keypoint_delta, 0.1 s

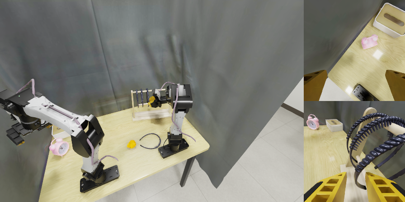R -20 616 777, -95 28 14, 11 -12 99, 28. L -532 478 378, -44 89 14, 47 9 88, 94. Camera 787, 0 62 79, 100 0 0

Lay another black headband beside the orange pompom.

R494504501501504497505508506 L500500500500500500500500500
